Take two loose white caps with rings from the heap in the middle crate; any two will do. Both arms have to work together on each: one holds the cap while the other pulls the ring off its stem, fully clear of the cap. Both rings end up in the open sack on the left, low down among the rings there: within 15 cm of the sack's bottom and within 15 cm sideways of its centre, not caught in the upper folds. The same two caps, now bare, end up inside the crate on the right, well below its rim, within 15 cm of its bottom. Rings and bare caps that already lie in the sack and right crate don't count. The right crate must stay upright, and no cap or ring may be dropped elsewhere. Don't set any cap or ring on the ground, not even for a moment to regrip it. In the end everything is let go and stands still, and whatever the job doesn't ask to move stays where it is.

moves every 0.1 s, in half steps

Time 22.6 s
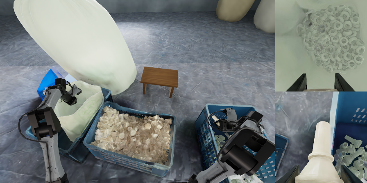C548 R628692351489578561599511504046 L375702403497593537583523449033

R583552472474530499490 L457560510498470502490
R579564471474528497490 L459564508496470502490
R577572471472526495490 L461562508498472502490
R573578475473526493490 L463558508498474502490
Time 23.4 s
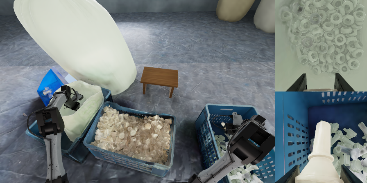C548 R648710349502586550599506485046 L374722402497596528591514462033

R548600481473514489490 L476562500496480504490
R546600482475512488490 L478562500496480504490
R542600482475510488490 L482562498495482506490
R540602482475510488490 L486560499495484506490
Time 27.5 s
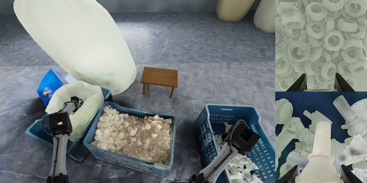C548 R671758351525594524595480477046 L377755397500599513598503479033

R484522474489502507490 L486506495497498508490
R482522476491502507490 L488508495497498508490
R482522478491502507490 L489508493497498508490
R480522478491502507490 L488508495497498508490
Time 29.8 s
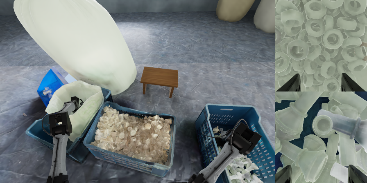C548 R657763338511599511597492478064 L378755397500599512598503478048

R544366567538496484500 L471428525511500513500
R543350573544496484500 L467408533517502514500
R534376564538496486500 L467422527513502513500
R517342556543496490500 L459394528517506516500
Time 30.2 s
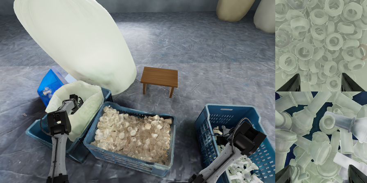C548 R654752339508598516597496477064 L377749399499599516597504477048

R530358561542496486500 L465406525515504515500
R518334558545494488500 L459386524517506516500
R528360559540496486500 L460406518515504513500
R511340553543494490500 L455392512515508515500
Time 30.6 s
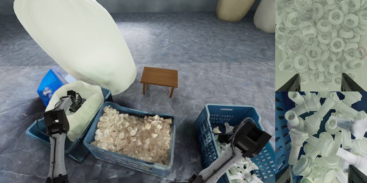C548 R652740340505597524597500477064 L376739403498598522596508473048

R517366552539494488500 L459416506511506513500
R504342547543494492500 L455396508515508515500
R515364548539496488500 L461414506513506513500
R496346546541494492500 L465394505515512515500
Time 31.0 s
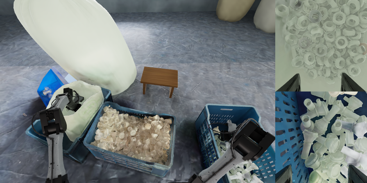C548 R648728340502595531597505478064 L373729403496597526594512469048

R479330546543492492500 L467372507516516518500
R486352545539492492500 L471390505515514515500
R477356548539490490500 L479376506516518518500
R467370549537490492500 L486372499516524518500
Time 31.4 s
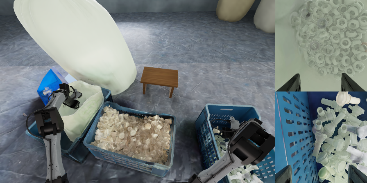C548 R643715340499593537597510479064 L372716404495595532590518461048

R452384544535488493493 L493372493516526518500
R449386547533488491493 L496366496516528518500
R461394552533488487495 L496378500516524518500
R461404550531488487500 L504386496515526515500
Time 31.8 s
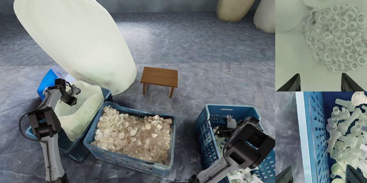C548 R633709340494592539597514482059 L373701404494592539583526451048

R457410550531488487500 L511390491515528515500
R461416548529488487500 L511398489513526513500
R453420550529488487500 L522398482513528511516
R445424551529486487500 L534402479513530507516
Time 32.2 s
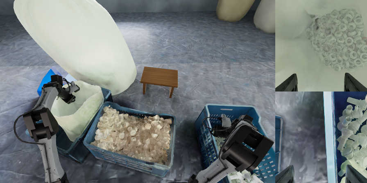C548 R622707340490592538598516486059 L375690402497590543576530442059

R433432550527486487500 L549416471512532503509
R433434554528486485500 L555424469510532501500
R436436556528486483500 L560438466508530499500
R440438555528488483500 L560448466506528497500
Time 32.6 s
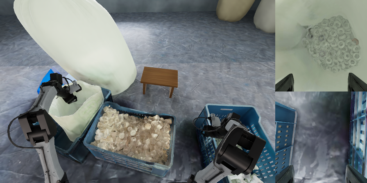C548 R607706341485593535598518493059 L384682397506589545567530432063

R440440557528490483500 L562460462505526492500
R440442557528490485500 L562466462505526490500
R438444556527490487500 L562470462505524490500
R436446556529490487500 L562472462505524490500
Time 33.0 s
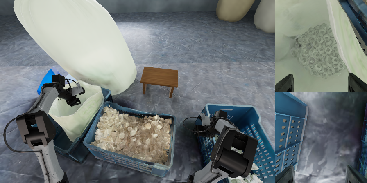C548 R593707341484594531599517499059 L394681391517589541560524423063

R434446556529490489500 L564472462505522488500
R432446558529490489500 L564470462505522488500
R432446562531492491500 L564472462505522488500
R428448561531492493500 L564472462507522489500
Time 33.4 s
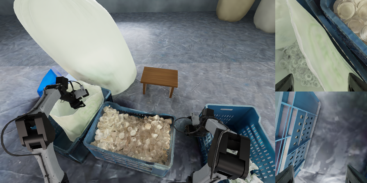C548 R582707342483595527599516505059 L403681386527589538553519418063

R426448559531492495500 L564474460505522488500
R424448561531492495500 L564474460505522488500
R422448561530492497500 L564474464507522487500
R418448560530492499500 L564476460505524486500
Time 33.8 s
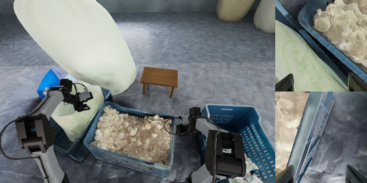C548 R568708342483596523598515510059 L414681380537587533545514412063

R416450562530492501500 L562478460505524486500
R414450562530492503500 L564476460505522486500
R411452564530494505500 L564478458505522486500
R409454566530494505500 L564478458505522486500
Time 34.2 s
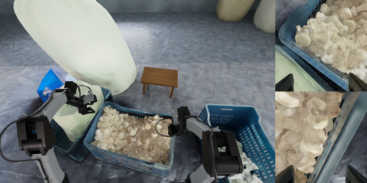C548 R554709342484597520598513517059 L425682374548584526535508407063

R405454569529494507500 L564478458505522486500
R401454573529492509500 L562478458505522486500
R398452575529492511500 L564480458506522484500
R395452572529492513500 L564478460506522484500
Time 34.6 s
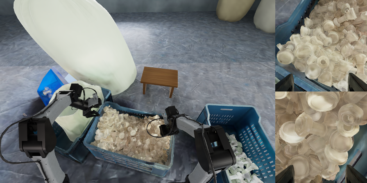C548 R543710343484597517597512521059 L434682368556581519526504404063

R391452570529492513500 L564480460506522484500
R389452568527492515500 L564480462506522484500
R387452565525492516500 L562480460506522484500
R385452563525492516500 L562480462506522484500
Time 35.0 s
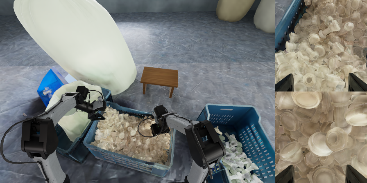C548 R528711345483597515596512527059 L445682361564576509514500401063

R384454559523492516500 L562478460506522482500
R380456555520490518500 L562478460508522483500
R380456553520490518500 L562480460506522482500
R379456551518490520500 L562480460506522482500
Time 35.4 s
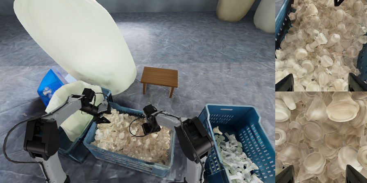C548 R516712347483598513594513531059 L454683356569572501505497400063

R385464551518492520500 L560480464508520483500
R395470550518494520500 L551484467506518484500
R409472547518494520500 L541484474505514486500
R423472547520496520500 L532482481507512489500
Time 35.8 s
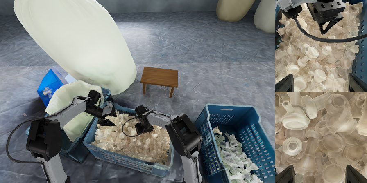C548 R505716348483598510593513534059 L463682350574567494495496400063

R431470550522496520500 L524486484507508491500
R437468550522496522500 L519488486505508492500
R439466552524496522500 L515490487505506492500
R436462554526496523500 L513490491505506494500
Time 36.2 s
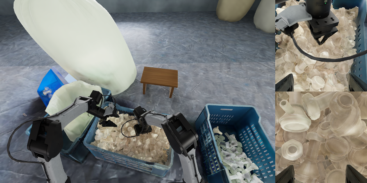C548 R503720348484598508593512534059 L467681348576564491491497400063

R436458554526496523500 L509492491505504494500
R436458556526496525500 L509492491505504494500
R438460556526496525500 L509494491505504494500
R440460555526496523500 L509494491504504496500
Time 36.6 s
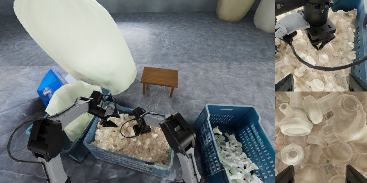C548 R502722349484598508593512534059 L468681348577563490489497401063

R443456553524496522500 L507494493504504496500
R443450553526496523500 L505496494504504496500
R443446553526496525500 L500496496
R445446551526496525500 L500496496
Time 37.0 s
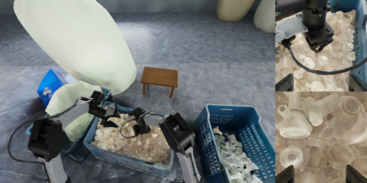C548 R501723349484598509593512534059 L469681347577563489488497401063

R445446549524496522500 L500496496
R447446547524496522500 L500496496
R447446547524496522500 L500498496
R447446547524496522500 L500496498
R447446547524496522500 L498498498
R447446547524496522500 L498498498
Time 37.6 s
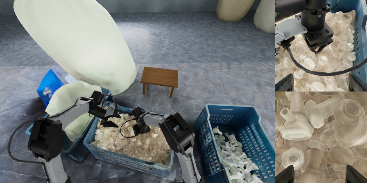C548 R500723350483598510593513535059 L469681347577562489488498401063

R450448543522496522500 L500498498
R460454536518498518500 L500498498
R471462527515498515500 L498498498
R478466520511498511500
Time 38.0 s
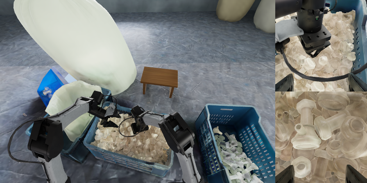C548 R497721353479597515592515536059 L469681347577562489488498401063

R480468518511498511500
R482468518509500511500
R482468516509500511500
R482468516509498511500
R482468516509498511500 L500496498
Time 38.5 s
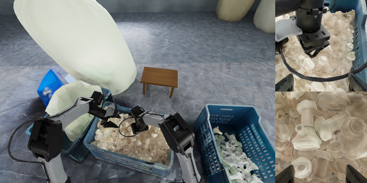C548 R497721353479597515592515536059 L469681347577562489487498401063

R482468516509498511500 L500494500
R482468516509498511500 L500492500
R482468516511498509500 L500492500
R484470517509500509500 L500492500
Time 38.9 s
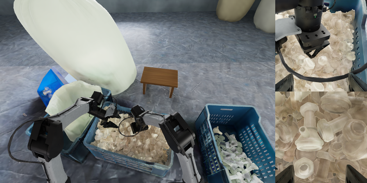C548 R496719354477596516592516536059 L469681347577562489487498401063

R489476513507500507500 L500492500
R491486509506500505500 L500492500
R493490505 L500492500
R493490505 L500492500
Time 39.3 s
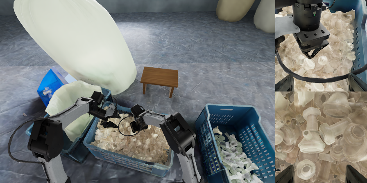C548 R495718355476595517592517537059 L469681347577562489487498401063

R495490506 L500492500
R495490506 L500494500
R496490504
R496492504
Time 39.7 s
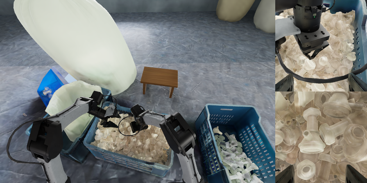C548 R495718355475595518592517537059 L469680347578562489487499401063

R496490504
R496490504
R496492504
R496492504
R496492504
R496492504
R490502501504498502500
R484512496506498505500
R475536492506496505500
R469560487506496503500
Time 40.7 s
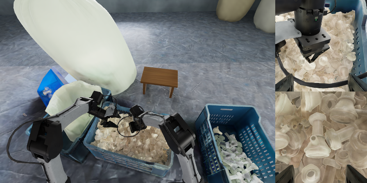C548 R492718355472594521590518539059 L469680347578562489487499401063

R475572492
R484584498
R498584500496502496500
R504574500495502493500
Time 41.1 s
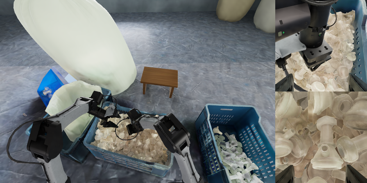C548 R488725355470593522589519541059 L469680347578562489487499401063

R502562502496502496500
R500558504
R497552506
R498550504
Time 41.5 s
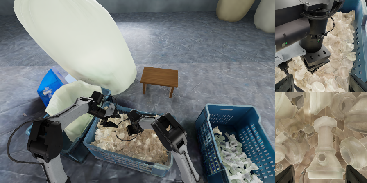C548 R487730356471593522590519540059 L469680347578562489487499401063

R500542502
R502536498
R504532496496500496460
R506532497496500496460
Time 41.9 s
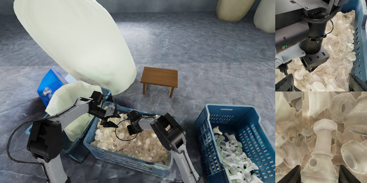C548 R487731357471593522590519540044 L469680347578562489487499401063

R505532494496500496460
R504532496496500496460
R506532497496500496460
R507520493
R509506489498498496490
R519482472500492498490
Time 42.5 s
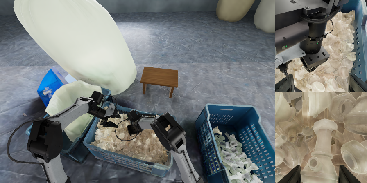C548 R487731356470593522590519540043 L469680347578562489487499401063

R528458457504488500490
R538428441508480503490
R540412438510474503490
R533422453516466506490
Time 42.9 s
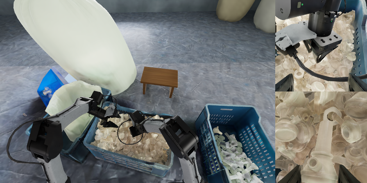C548 R490720350466591524586520546043 L469680347578562489487499401063

R525438466517458508490
R518458478519452510490
R515466485521450512490
R513464493523448514490
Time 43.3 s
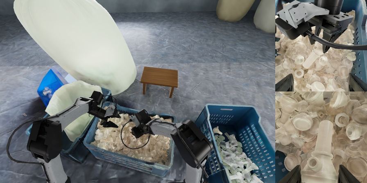C548 R493708346455586525572519566043 L469680347578562489487499401063

R507458495527448517490
R502454496529446517490
R501454494529446517490
R501456492527446517490
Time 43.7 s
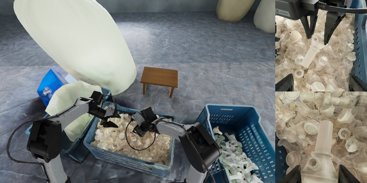C548 R494700347442578524554514583043 L469680347578562489487499401063

R503458490527446517490
R503460486525448516490
R504464484523450516490
R502468484519454514490
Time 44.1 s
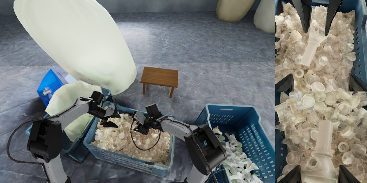C548 R494694347433571520536508593043 L469680347578562489487499401063

R501470486515458513490
R501472488513466511490
R501472492511472511490
R501480492509478509490
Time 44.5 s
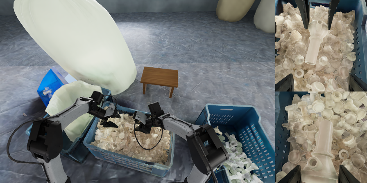C548 R494690346426566513519502598043 L469680347578562489487499401063

R501484494505482507490
R500488496504488504490
R500492498502492504490
R502496498500494504490
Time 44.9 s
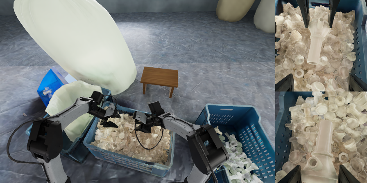C548 R494689345425565511515500599043 L469680347578562489487499401063

R502496498
R502496498
hold
hold
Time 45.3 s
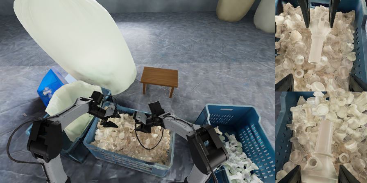C548 R494688345424565510514500599043 L469680347578562489487499401063

hold
hold
hold
hold
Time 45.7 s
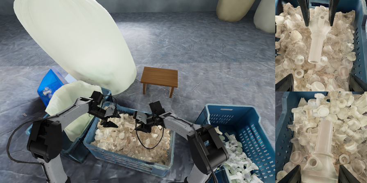C548 R494688345424564510513500599043 L469680347578562489487499401063

hold
hold
hold
R508502503502502500490 L500502502500496502460
R516502504504504502490 L502506502498492502460
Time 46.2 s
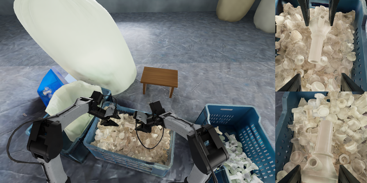C548 R494688345424564509513501599043 L469680347578562489487499401046

R536500505509508507490 L504512504496484504467
R552498503515510511490 L504518504493476505489
R566494500519512516490 L507526509491464507494
R570486505524514518490 L506532517491456509500
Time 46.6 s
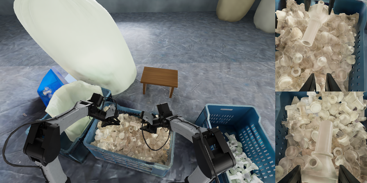C548 R504688346422560518521497598043 L470683345578563495498494400014

R567484509526512521490 L508534525491448509500
R567482509528512521490 L509534535491444511500
R565482508528510521490 L508532539491442511500
R568482507528510519490 L508532541491442509500
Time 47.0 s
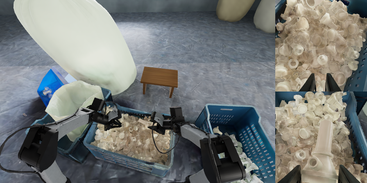C548 R515687348419551530530490595043 L471687346575566505518487403014

R566480506528510519490 L506532541491440509500
R566482504528510519490 L504530541493438509500
R566482502528510519490 L504528541493438509500
R566482502528510519490 L502526540495438510500
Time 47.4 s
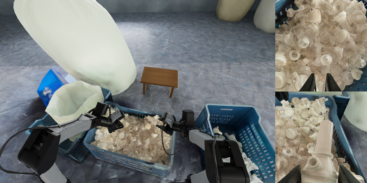C548 R530685350419538545541482589043 L474694347567572519545481413014

R556482501527508517490 L500526542495438510500
R546482500525506514490 L498528540495436510500
R528488497519502512490 L498530540493436509500
R517496496511502509490 L496534538493436511500
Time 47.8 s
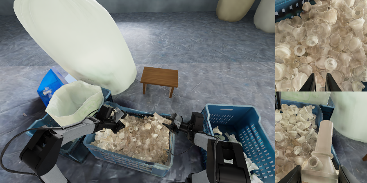C548 R538681352419527552546474585043 L475696349558576529564479426014

R505504492503500506490 L494540538491436511500
R499512492 L495548536491436513500
R499516492495500506490 L494550538489436513500
R499518492493500505490 L496544540491434511500
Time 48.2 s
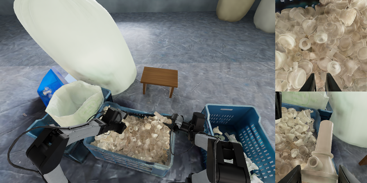C548 R539679352418523553546470584043 L477702351544582537583478449014

R499520492492502503490 L496538540493434511500
R499520490490502503490 L491542533491434513500
R499520490490502503490 L489548529489436515500
R499520490490502503490 L485552527489436515500
